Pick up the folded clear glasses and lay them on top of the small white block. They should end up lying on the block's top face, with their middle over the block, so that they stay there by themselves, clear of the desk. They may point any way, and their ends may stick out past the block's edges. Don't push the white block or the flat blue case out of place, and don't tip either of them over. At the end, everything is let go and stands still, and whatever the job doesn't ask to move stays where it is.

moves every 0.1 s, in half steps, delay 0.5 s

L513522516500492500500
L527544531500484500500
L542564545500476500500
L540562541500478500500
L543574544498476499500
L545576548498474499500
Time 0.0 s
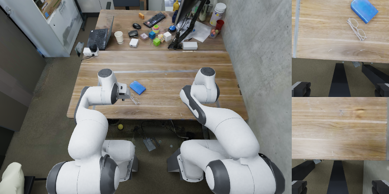C562 R581727362503600499600497500079e579638249 L454728362500600496600500501079e455638251

L551582554498472499500
L543566544498478499500
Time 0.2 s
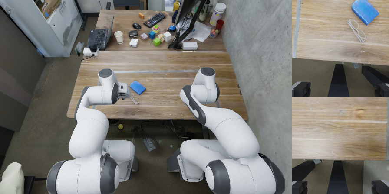C562 R581727362503600499600497500078e579638249 L455729364500600498600500504079e455638252

L545570548498476499500
L545572552499474497500
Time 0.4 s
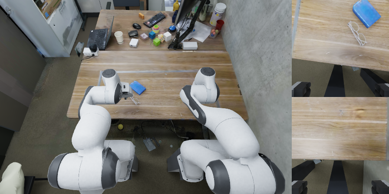C562 R581727362503600499600497500078e579638249 L458734367500600498599500511079e456636259

L549580555499470497500
L542568545498476496500
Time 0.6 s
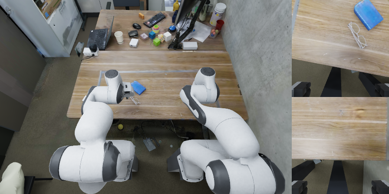C562 R581727362503600499600497500078e579638249 L460738369500600498599500515079e457634263

L542574545497476498500
L544578549499474497500
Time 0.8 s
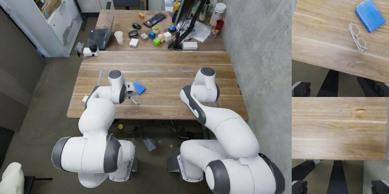C562 R581727362503600499600497500078e579638249 L463742372500600498598501520079e457633269

L546586553499470497500
L537572545498478499500
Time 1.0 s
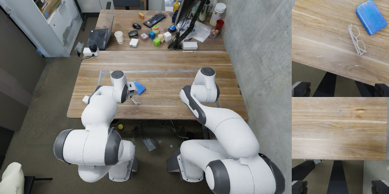C562 R581727362503600499600497500078e579638249 L466747376500600499596501528079e458632277

L536580544498478499500
L533584547500476500500
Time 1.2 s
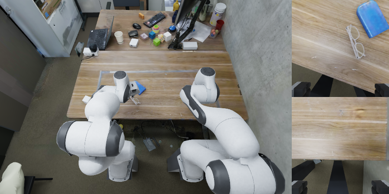C562 R581727362503600499600497500078e579638249 L468751377500600498595501532079e458632282

L535588548502474501500
L531578540499478502500
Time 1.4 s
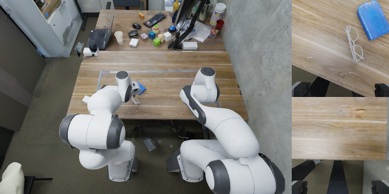C562 R581727362503600499600497500078e579638249 L470755380501600499593500537079e459633288

L531574536499480502500
L527566531500482500500
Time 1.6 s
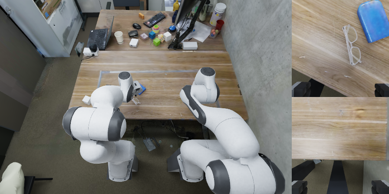C562 R581727362503600499600497500078e579638249 L473760383501600498590499543079e459633295

L525560527502484501500
L520554523502486501500
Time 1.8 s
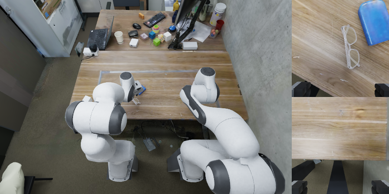C562 R581727362503600499600497500078e579638249 L475766386501600499587499549079e459635303

L515548520502490501500
L514540519502492501500
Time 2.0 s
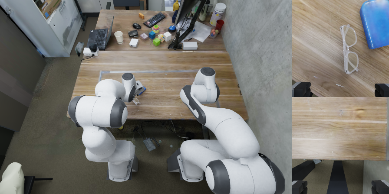C562 R581727362503600499600497500078e579638249 L477769387501600499585500553079e459637308

L510536517502492501500
L510534517502492501500
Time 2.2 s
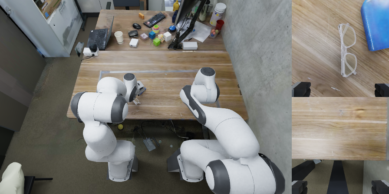C562 R581727362503600499600497500078e579638249 L479774389501600498582500557079e459639314

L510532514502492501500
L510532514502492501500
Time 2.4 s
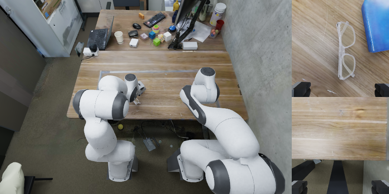C562 R581727362503600499600497500078e579638249 L480776390501600498581500559079e460640316

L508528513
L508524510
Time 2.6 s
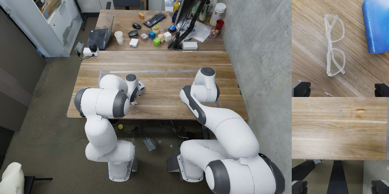C562 R581727362503600499600497500078e579638249 L480778391501600498580500560079e460641319

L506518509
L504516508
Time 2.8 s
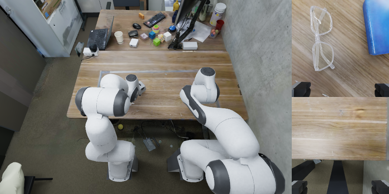C562 R581727362503600499600497500078e579638249 L481780392501600498579500562079e460642320

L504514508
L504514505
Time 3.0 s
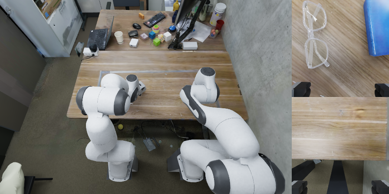C562 R581727362503600499600497500078e579638249 L481781392501600498578500563079e460643321

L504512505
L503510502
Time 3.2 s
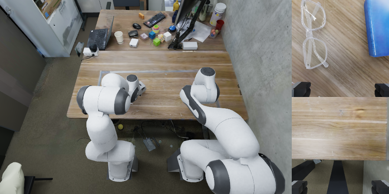C562 R581727362503600499600497500078e579638249 L481781392501600498577500563079e461643322

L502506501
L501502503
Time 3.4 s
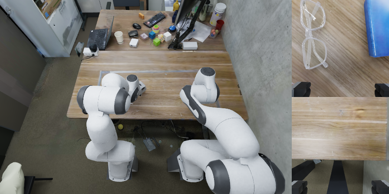C562 R581727362503600499600497500078e579638249 L481782393501600499577500563079e461643323

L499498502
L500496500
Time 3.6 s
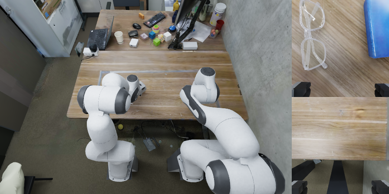C562 R581727362503600499600497500078e579638249 L481782393501600499577500564079e461644323

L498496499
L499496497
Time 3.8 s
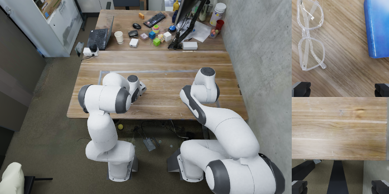C562 R581727362503600499600497500078e579638249 L482783393501600499577500564079e461644324

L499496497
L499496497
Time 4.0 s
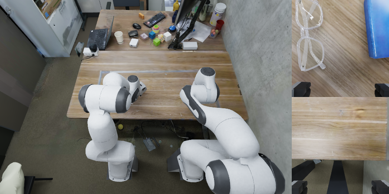C562 R581727362503600499600497500078e579638249 L482784393501600499577500564079e461644324

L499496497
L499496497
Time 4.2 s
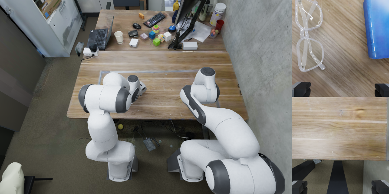C562 R581727362503600499600497500078e579638249 L482784394501600499577500564079e461644324

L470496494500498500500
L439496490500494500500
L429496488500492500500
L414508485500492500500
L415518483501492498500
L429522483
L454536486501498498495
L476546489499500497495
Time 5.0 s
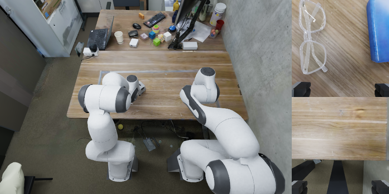C562 R581727362503600499600497500078e579638249 L479784394500600499576500566079e461644324

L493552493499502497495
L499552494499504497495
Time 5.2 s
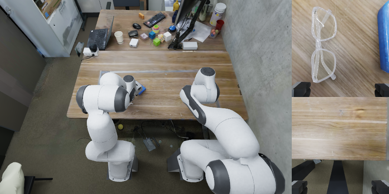C562 R581727362503600499600497500078e579638249 L471785393500600499573501568079e458644324

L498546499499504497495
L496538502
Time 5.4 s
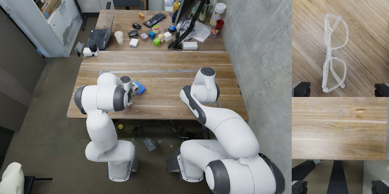C562 R581727362503600499600497500078e579638249 L466786392500600499572501570075e457645325

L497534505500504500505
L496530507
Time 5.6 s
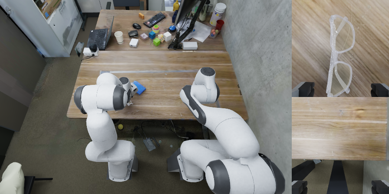C562 R581727362503600499600497500078e579638249 L466788392500600499571501570070e457645326

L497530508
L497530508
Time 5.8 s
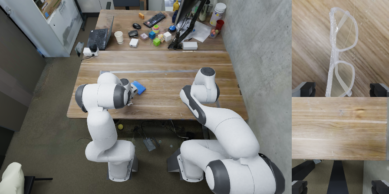C562 R581727362503600499600497500078e579638249 L466791391500600499571500570063e457647328

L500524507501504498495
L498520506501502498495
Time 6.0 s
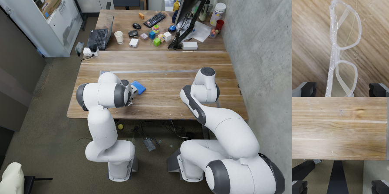C562 R581727362503600499600497500078e579638249 L466793390501600499571500570064e457648330

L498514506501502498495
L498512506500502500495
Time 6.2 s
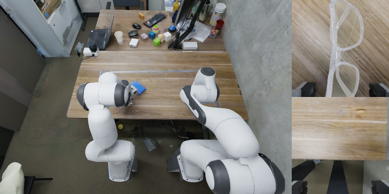C562 R581727362503600499600497500078e579638249 L465794390501600499571501570064e457649331

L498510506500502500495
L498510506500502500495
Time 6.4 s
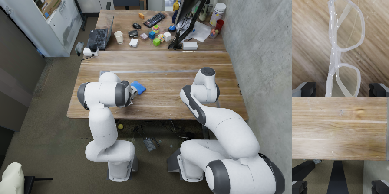C562 R581727362503600499600497500078e579638249 L465796391501600499571500570063e457650332

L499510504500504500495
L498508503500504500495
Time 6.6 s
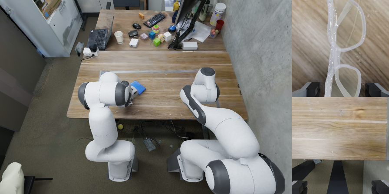C562 R581727362503600499600497500078e579638249 L466796391501600499571500570056e457650333

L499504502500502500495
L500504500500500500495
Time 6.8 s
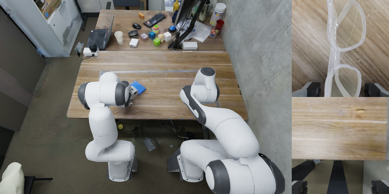C562 R581727362503600499600497500078e579638249 L466797391501600499571500570049e457651333

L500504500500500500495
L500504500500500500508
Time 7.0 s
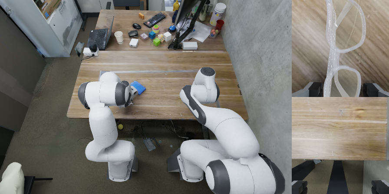C562 R581727362503600499600497500078e579638249 L465797391501600499571500570046e457651334

L499504497
L499504497
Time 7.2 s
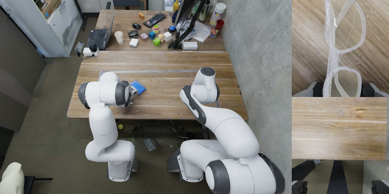C562 R581727362503600499600497500078e579638249 L465797391501600499572500569042e457651334

L499504497
L499504497
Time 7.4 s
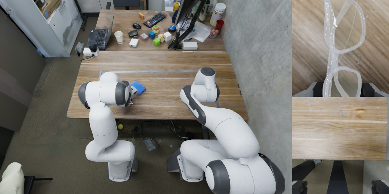C562 R581727362503600499600497500078e579638249 L465797392501600499572500569042e457651334

L499504497
L499504497
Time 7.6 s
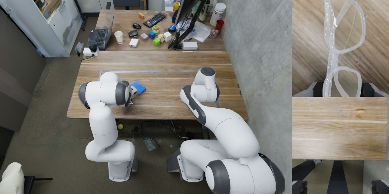C562 R581727362503600499600497500078e579638249 L465797392501600499572500569042e457651334

L499504497
L499504497
L499504497
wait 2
L499504497
L479466498497498501500
L461428497
L435414497492492504500
L416402496490488508500
L411402493487486508500
L407412490487486508500
L409424489487486508500
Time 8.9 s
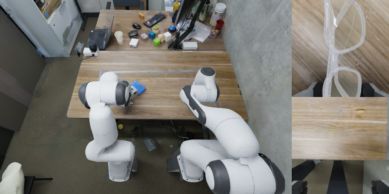C562 R581727362503600499600497500078e579638249 L465797392500600500573500569042e457651334

L407434488487488508500
L404442488486488507500
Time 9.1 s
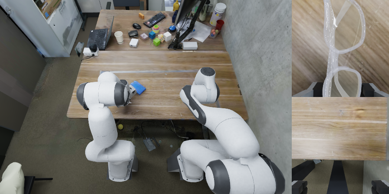C562 R581727362503600499600497500078e579638249 L459793393499600497571503571042e455648331

L402448487484488509500
L403450490484488509500
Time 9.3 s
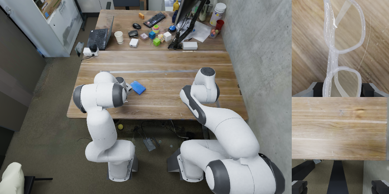C562 R581727362503600499600497500078e579638249 L453789393497600496569505572042e454646328

L402452491484488509500
L402456491484488509500
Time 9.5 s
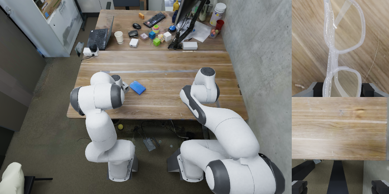C562 R581727362503600499600497500078e579638249 L447785393496600493566508575042e453645325

L402458491484486509500
L401464493483486508500
